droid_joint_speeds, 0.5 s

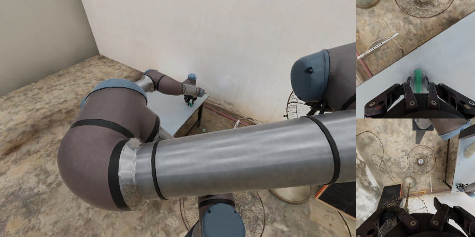R joints 46 -126 111 -93 -71 -41, 368 -360 1234, 45 1 -89, 0 100 1, 88. L joints 97 6 28 -123 -91 -60, 822 540 465, -1 0 -100, -93 38 1, 44. Camera -160 -294 1580, 48 50 -72, 72 -70 0

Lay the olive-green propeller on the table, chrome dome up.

[0.00, 0.00, 0.00, 0.00, 0.00, 0.00, 0.00, 0.02, -0.52, 0.79, -0.27, 0.00, 0.12, 0.36]
